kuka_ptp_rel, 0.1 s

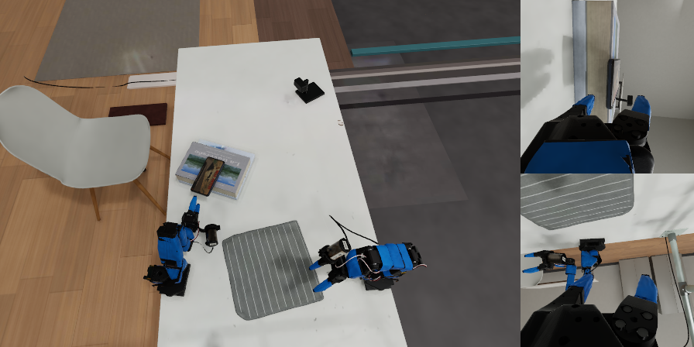R joints -3 -50 28 58 85, -30 -98 196, -9 81 -57, -99 -3 11, 48. L joints -86 27 74 -92 3, 236 258 72, 97 -20 -15, 15 -2 99, 47. Camera -158 31 997, 48 0 -88, -3 -100 -2

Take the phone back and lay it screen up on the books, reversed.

END
